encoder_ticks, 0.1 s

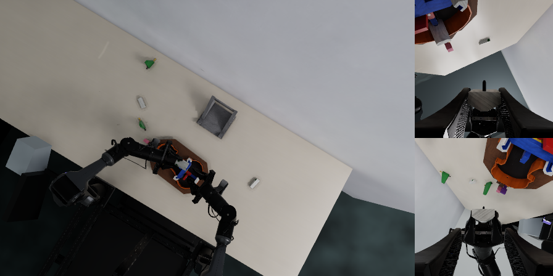R joints 11 90 -56 74 55 42, 310 -60 224, 22 86 -46, -90 0 -43, 50. L joints -16 100 -55 -87 55 -32, 325 28 193, 20 -88 -43, 91 0 42, 35. Camera 399 -84 1314, 7 5 -100, 50 -86 -1
2171,3066,1416,2896,2675,2528,50,1869,3182,1420,1063,2670,1689,35

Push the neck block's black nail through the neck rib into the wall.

2171,3067,1416,2896,2675,2528,51,1872,3171,1425,1058,2681,1689,0
